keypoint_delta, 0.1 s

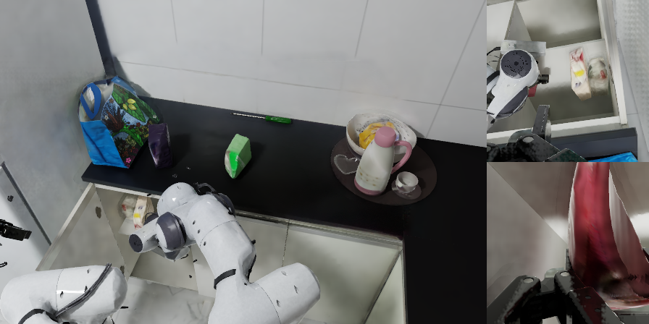R -244 1400 1029, 38 59 71, -88 1 47, 49. L -606 892 629, 19 88 43, -92 1 40, 88. Camera 1058, 0 71 70, 100 0 0

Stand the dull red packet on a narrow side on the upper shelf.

R498498496521497491481498513 L500500500
